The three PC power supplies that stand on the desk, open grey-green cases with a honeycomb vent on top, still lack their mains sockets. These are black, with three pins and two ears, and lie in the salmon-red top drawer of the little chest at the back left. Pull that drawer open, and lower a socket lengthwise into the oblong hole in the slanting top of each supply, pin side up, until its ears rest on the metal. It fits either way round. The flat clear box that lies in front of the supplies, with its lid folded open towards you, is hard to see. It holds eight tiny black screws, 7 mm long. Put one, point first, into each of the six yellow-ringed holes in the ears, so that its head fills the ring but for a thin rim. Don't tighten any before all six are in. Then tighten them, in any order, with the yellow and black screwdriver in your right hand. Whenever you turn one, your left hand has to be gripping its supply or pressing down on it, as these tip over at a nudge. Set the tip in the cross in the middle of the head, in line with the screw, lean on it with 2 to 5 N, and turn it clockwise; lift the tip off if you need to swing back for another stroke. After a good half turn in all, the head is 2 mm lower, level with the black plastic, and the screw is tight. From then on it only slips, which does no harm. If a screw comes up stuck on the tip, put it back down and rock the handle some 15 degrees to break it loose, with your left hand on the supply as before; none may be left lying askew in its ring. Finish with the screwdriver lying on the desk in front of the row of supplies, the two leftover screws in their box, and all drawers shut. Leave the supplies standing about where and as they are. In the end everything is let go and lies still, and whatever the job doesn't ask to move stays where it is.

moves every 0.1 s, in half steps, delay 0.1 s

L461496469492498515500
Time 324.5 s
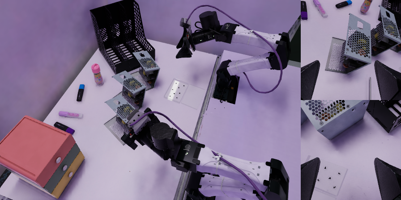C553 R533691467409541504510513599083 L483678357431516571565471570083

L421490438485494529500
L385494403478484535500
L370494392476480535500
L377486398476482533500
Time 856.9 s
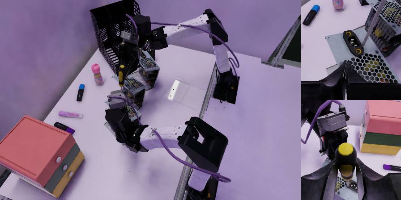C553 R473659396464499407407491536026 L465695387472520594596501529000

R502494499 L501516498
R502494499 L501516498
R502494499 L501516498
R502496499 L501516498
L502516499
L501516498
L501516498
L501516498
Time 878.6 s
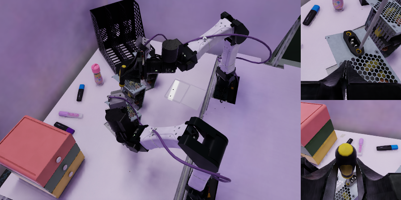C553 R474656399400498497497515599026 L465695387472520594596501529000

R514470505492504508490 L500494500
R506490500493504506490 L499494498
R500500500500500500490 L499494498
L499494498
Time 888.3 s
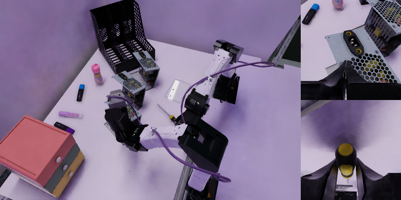C553 R536734386491599512423501436026 L464695387472521594596500529000

L500488500
L500488500
L500488500
R500500500500500500514 L499488498
R500500500500500500513 L500488500
R500500500500500500512 L500488500
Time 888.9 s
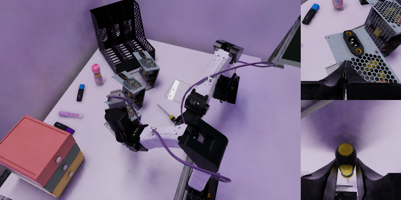C553 R536734386491599512423501436036 L464695387472521594596500529000

L500488500
L499488498
L500488500
L500488500
L500488500
L500488500
L500488500
L500488500
L499488498
L500488500
L500488500
L500488500
R500484500 L499470498
R500470500 L500452500
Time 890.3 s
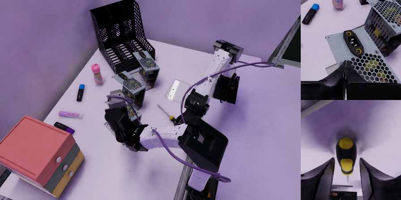C553 R536734386491599512423501436037 L464695387472521594596500529000

R500440500 L510432489
R498410499 L520414482
R497388495 L537404467506502509500
R497378497 L545392459510504516500
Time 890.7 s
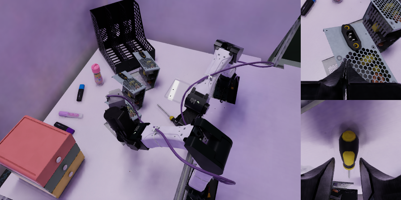C553 R536730386493599514423503436037 L467695384471529591595493532000

R503388503 L546390463513506524500
R503398505 L547404469513508524500
R506420507 L540426485512512522500
R504436507 L528440497513514519500
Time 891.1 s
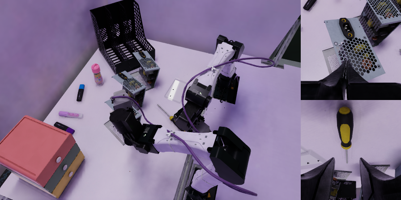C553 R535718385492599513423503436037 L473687375468530590593493536000

R503450505 L516444506514514521500
R501456504 L511438510514514523500
R499458498493500506500 L507432512515514525500
R497460497493500506500 L506428515516514527500
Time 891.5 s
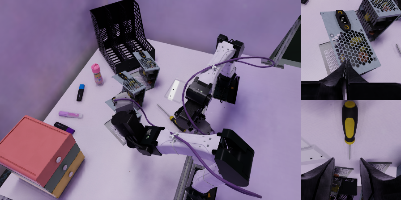C553 R536717386494599515423505436037 L475689374469532590593491535000

R497460497493500506500 L504426515518512528500
R497460497491500506500 L502424516518512528500
R497464497493500506500 L502428514516512527500
R499472496495500503500 L497438513514510523500
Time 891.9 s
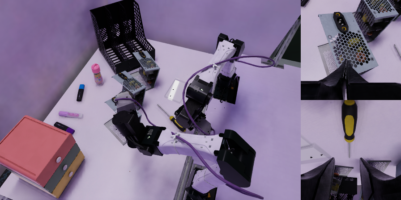C553 R536714386492599513423502436037 L476685375471528591594493532000

R499488498 L492456510512506520500
L488466509508502514500
R502510501 L487474506505500511500
R501510502 L488484503502498508500
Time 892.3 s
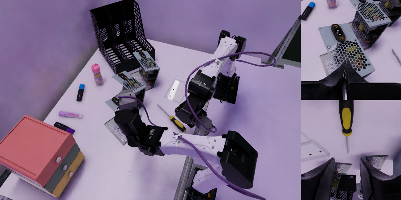C553 R535711386491599511423500436037 L477682376472523593596497529000

R501510502 L492490502
R501510502 L494496500
R500510500 L496502499
R502510499 L498504499
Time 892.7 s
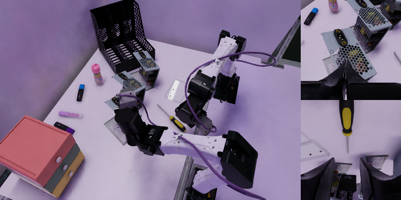C553 R535711386491599511423500436037 L476679376472521594596500529000

R501510502 L498506499
R501510502 L498508499
R501510502 L498506499
R500510500 L499506498
R500508500 L500506500
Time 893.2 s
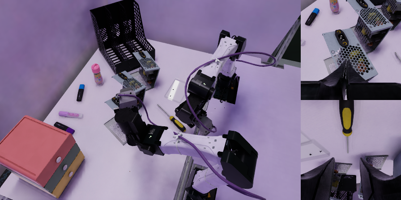C553 R535711386491599512423500436037 L475679376471521593596501530000

R501508502 L500506500
R500504500 L502506499
L502506499
L502506501
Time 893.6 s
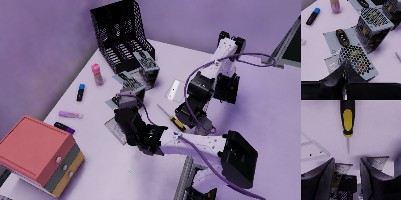C553 R536712386492599513423502436037 L475679376471521593595501530000

L502504501
L502504499
hold
hold
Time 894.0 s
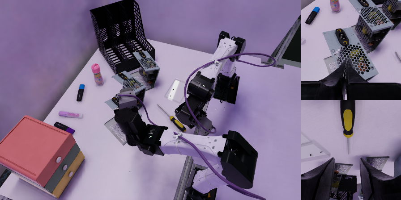C553 R536712386492599513423502436037 L475680376471521593595500530000

hold
hold
hold
hold
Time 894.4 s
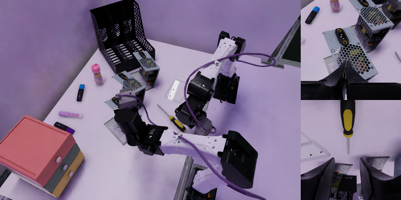C553 R536712386492599513423502436037 L475680376471521593595500530000

hold
hold
hold
hold
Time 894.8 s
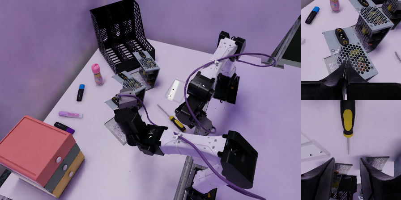C553 R536712386492599513423502436037 L475680376471521593595500530000

hold
hold
hold
hold
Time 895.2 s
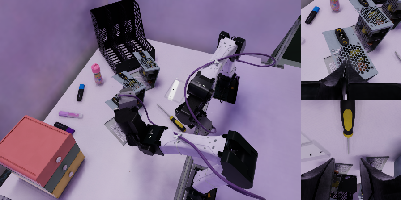C553 R536712386492599513423502436037 L475680376471521593595500530000

done
